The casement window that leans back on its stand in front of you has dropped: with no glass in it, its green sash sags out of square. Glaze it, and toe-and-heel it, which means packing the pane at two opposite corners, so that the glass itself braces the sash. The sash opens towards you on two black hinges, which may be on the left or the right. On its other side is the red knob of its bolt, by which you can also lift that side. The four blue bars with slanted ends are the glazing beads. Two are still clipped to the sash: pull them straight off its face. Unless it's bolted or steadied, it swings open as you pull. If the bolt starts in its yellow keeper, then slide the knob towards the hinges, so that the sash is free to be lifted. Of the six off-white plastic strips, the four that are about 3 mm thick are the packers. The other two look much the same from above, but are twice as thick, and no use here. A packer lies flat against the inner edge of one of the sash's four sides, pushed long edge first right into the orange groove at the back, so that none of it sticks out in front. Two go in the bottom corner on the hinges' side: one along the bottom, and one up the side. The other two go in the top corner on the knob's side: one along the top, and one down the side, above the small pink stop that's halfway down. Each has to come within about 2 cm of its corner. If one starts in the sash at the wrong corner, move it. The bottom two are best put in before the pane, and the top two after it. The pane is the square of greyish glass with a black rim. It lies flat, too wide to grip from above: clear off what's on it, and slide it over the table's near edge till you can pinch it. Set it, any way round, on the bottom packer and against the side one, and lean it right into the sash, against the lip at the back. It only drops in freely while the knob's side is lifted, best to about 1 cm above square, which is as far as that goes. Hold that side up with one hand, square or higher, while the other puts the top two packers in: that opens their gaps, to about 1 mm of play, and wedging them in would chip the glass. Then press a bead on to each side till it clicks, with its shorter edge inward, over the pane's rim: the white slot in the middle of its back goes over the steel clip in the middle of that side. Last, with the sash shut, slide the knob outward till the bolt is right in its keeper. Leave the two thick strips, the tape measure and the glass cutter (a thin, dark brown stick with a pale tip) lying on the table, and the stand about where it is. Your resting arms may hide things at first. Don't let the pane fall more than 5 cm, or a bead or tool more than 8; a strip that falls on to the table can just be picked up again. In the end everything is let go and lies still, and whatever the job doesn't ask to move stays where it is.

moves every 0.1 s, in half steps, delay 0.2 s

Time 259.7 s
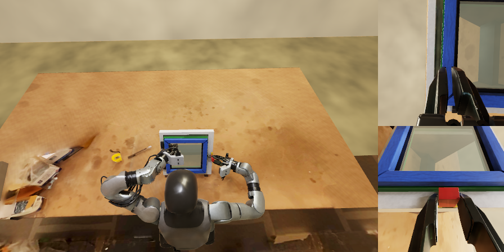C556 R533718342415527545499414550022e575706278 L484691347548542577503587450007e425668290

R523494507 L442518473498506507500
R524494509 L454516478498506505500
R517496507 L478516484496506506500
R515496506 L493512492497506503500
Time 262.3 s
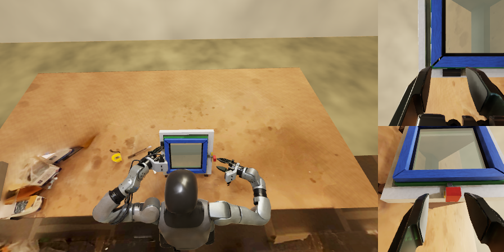C556 R540716332416529546499415553044e578700270 L468693341549544575499586449044e417682273

R514480497
R508488504
R506492504
R505494502
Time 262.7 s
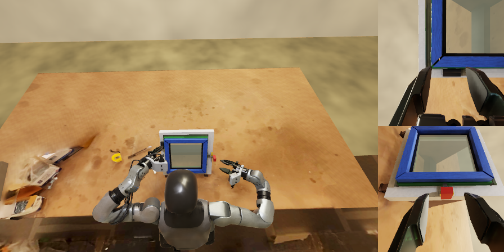C556 R543713330415527546500414551044e578698268 L468693341549544575500586449044e417682273

R505494502
R505494502
R505494502
R505494502
R505494502
R506494504
R506494504
R503496503
R503496501
R503496501
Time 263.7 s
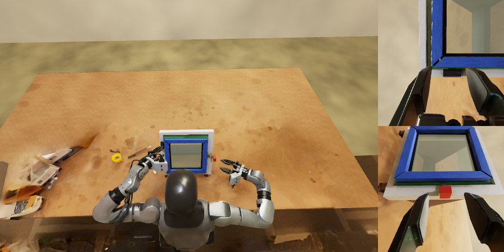C556 R543712331416527546500414550044e578698268 L468693341549544575500586450044e417682273

R503496503
R503496503
R503496503
R503496503
R503496503
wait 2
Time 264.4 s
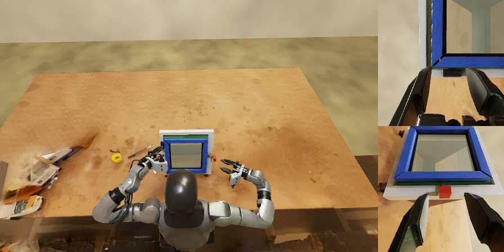C556 R543712331416527546500414550044e578697268 L468693341549544575500586450044e417682273

hold
hold
hold
hold
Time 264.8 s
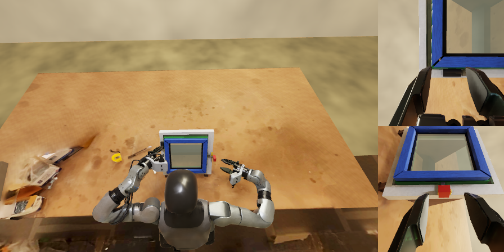C556 R543712331416527547500414550044e578697268 L468693341549544575500586450044e417682273

hold
hold
hold
hold
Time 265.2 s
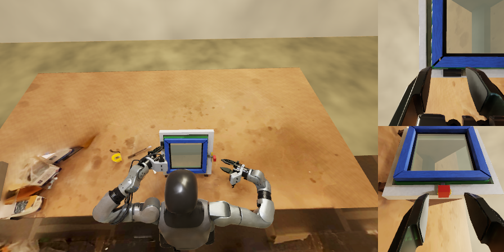C556 R543712331416527547500413550044e578697268 L468693341549544575500586450044e417682273

hold
hold
hold
hold
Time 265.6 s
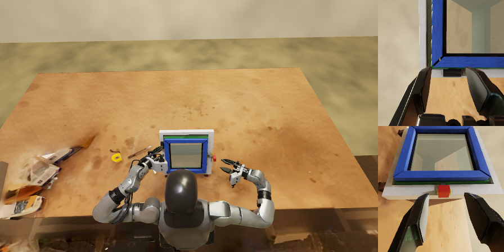C556 R543712331416527547500413550044e578697268 L468693341549544575500586450044e417682273

done
